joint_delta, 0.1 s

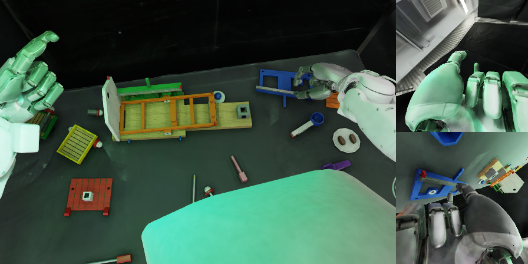R joints 50 -45 35 53 -99 6 6, 586 -312 46, 19 46 -87, -93 36 -1, 21, tips -45 -79 197, -43 -109 197, -25 -78 97, -5 -81 92, 14 -86 82. L joints 39 -64 51 92 8 12 -1, 535 245 409, 23 -83 51, 81 -13 -57, 38, tips -49 71 197, -48 117 197, -27 76 99, -5 78 94, 13 84 84. Camera 159 60 799, 41 -7 -91, -17 -98 0

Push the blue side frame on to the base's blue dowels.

R500500500500500500500501 L465489557462384593465502t500501500i500499500l500500500
